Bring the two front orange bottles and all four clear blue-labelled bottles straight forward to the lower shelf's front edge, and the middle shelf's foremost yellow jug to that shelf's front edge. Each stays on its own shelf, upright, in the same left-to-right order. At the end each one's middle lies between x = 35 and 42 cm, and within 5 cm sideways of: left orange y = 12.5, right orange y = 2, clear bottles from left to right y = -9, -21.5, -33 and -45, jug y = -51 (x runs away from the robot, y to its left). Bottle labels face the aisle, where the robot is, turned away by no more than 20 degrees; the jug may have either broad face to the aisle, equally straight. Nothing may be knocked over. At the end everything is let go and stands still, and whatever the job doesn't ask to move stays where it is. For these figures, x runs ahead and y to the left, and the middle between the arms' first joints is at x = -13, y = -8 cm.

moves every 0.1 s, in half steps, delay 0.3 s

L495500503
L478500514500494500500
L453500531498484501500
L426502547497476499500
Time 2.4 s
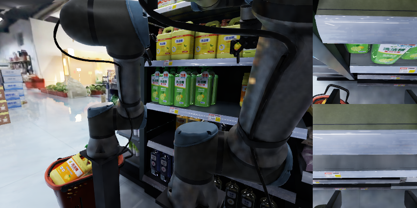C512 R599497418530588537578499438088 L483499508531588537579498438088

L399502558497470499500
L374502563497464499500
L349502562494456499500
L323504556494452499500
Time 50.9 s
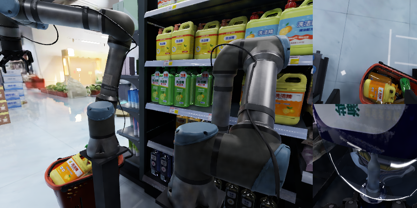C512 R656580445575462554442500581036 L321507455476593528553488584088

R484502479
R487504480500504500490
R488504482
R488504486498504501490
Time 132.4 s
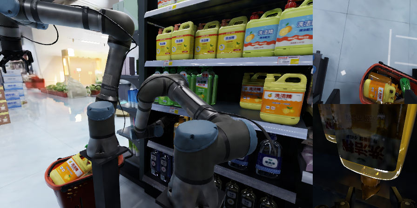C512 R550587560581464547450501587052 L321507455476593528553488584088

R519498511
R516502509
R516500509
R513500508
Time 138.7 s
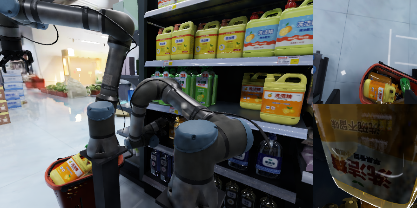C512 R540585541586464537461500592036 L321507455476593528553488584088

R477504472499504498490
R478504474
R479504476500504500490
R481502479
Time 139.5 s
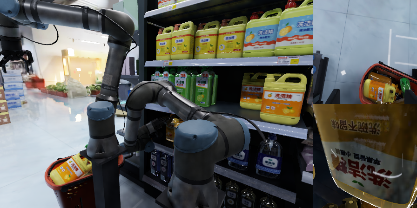C512 R533585533587464534464500593036 L321507455476593528553488584088

R488504486
R488504486
R488504489
R491506489
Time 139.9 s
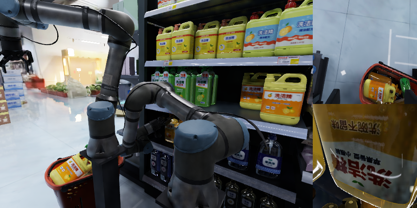C512 R531585530588464532466500594036 L321507455476593528553488584088

R492504491499502498490
R492504491
R493504493
R493504493
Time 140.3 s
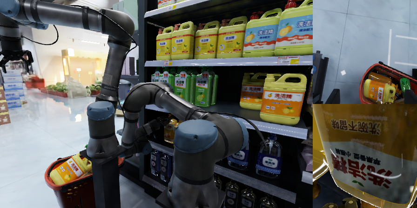C512 R530585528588464532466500594036 L321507455476593528553488584088

R494504492
R493504493
R494506494
R495504496
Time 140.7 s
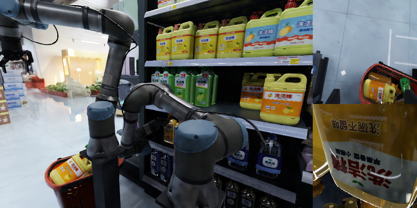C512 R529585527588464531466500594036 L321507455476593528553488584088

R497504495500502500490
R494504494
R494504494
R494504494
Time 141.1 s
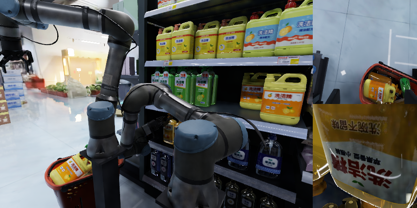C512 R528586526588464531467500594036 L321507455476593528553488584088

R495502496
R494504494
R494504494
R496504493
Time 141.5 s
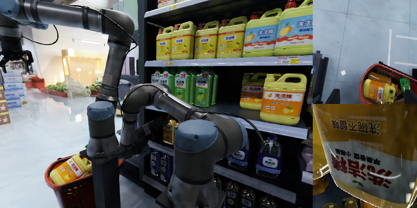C512 R528586525588464531467500594036 L321507455476593528553488584088

R498504497
R499504498
hold
hold
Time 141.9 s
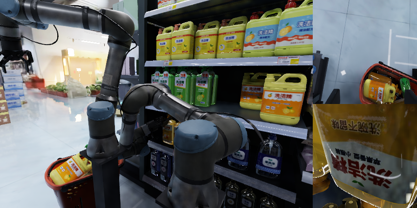C512 R527586525588464531467500594036 L321507455476593528553488584088

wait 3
R500502500500500500516
R500500500500500500516
R491500497501512497516
R481500493501522497512
R474500491502526496500
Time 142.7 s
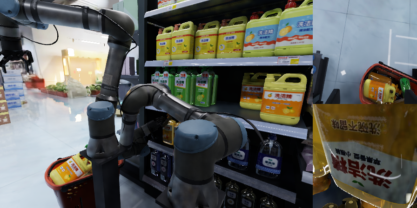C512 R527586525588464530467500595040 L321507455476593528553488584088

R477500491501522497500
R480500492499518496500
R482500491501516497500
R484498491501514497500
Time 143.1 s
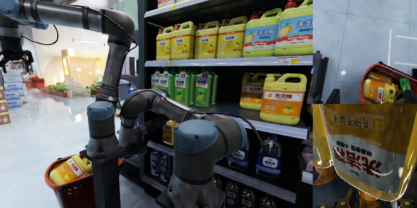C512 R523586523591461518481500598052 L321507455476593528553488584088

R486498493501514497500
R491500494501510497500
R491500494502508499500
R493500493500506500500
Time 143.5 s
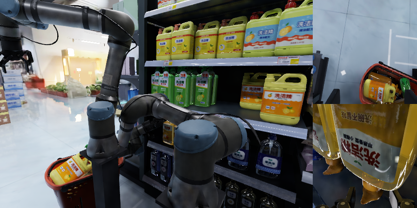C512 R520585522591460509490500600052 L321507455476593528553488584088

R493498493500508500500
R491500494499506498500
R492500496501506497500
R494500494
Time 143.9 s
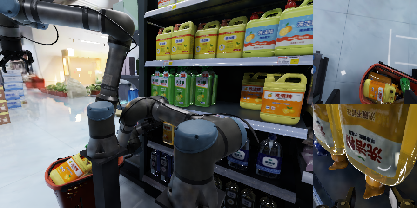C512 R518585521591459504495500600052 L321507455476593528553488584088

R495500496500504500500
R495500496500504500500
R495498496
R495498496502504499500
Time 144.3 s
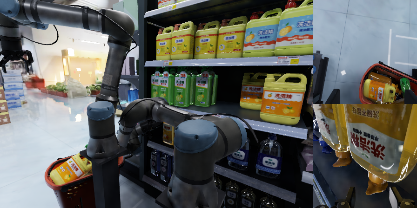C512 R517585520591458502498500600052 L321507455476593528553488584088

R495500496
R496500498500504500500
R498500497
R495500496500504500500
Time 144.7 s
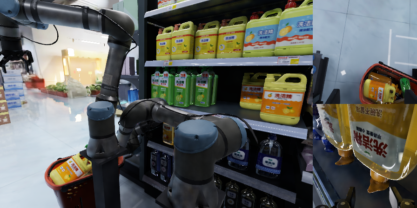C512 R516585519591458499501500600052 L321507455476593528553488584088

R495500496
R495500496500504500500
R496498498
R495498496500504500500
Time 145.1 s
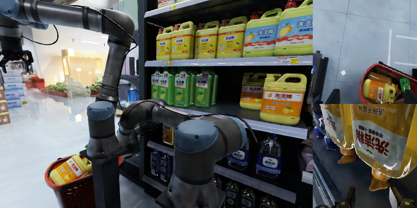C512 R515585518591458498503500600052 L321507455476593528553488584088

hold
hold
hold
hold
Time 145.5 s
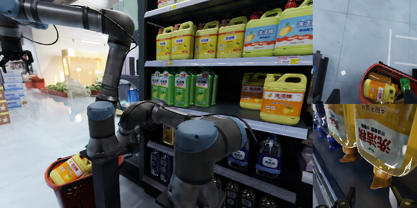C512 R514585518590458496505500600052 L321507455476593528553488584088

hold
hold
hold
hold
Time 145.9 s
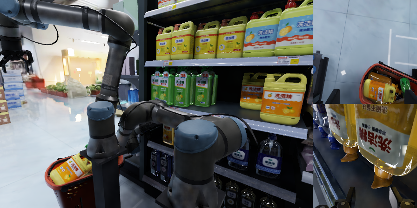C512 R514585518590458496505500600052 L321507455476593528553488584088

hold
hold
hold
hold
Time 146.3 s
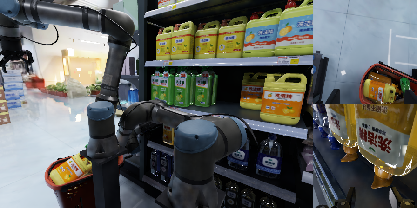C512 R514585518590458496505500600052 L321507455476593528553488584088

hold
hold
hold
hold
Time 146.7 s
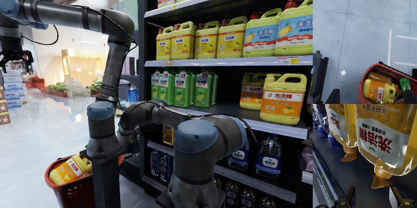C512 R514585518590458496505500600052 L321507455476593528553488584088

done
